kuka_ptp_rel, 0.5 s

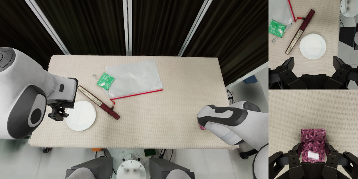R joints -15 8 -14 -160 9 168 -10, 317 -449 30, 0 -1 -100, -96 -28 0, 51. L joints -1 -41 0 -153 1 113 45, 337 249 317, 3 1 -100, -100 2 -3, 85. Camera 187 -7 874, 36 -1 -93, 2 -100 1

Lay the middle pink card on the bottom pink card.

R: PTP_REL {A1 -1.27, A2 1.95, A3 1.88, A4 1.05, A5 3.21, A6 0.54, A7 -2.48}
R: GRIP(50.8)
